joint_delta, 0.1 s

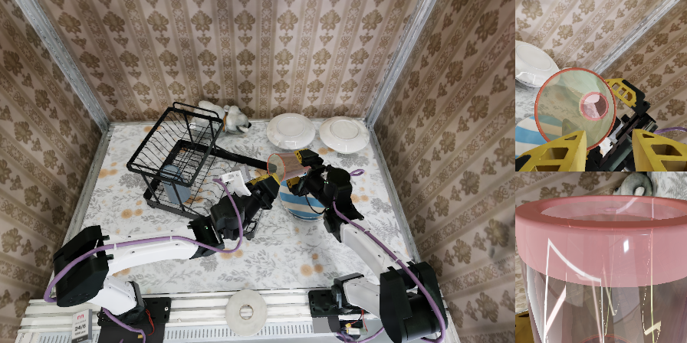R joints 12 66 30 27 -19 107, 358 -174 222, 84 51 -16, -31 22 -92, 75. L joints -65 89 55 33 -30 -47, 273 -92 282, 81 -58 -3, -37 -57 73, 30. Camera -136 -34 924, 56 -3 -83, -4 -100 1

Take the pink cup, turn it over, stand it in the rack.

R499495491505502499459 L507524521520516497499
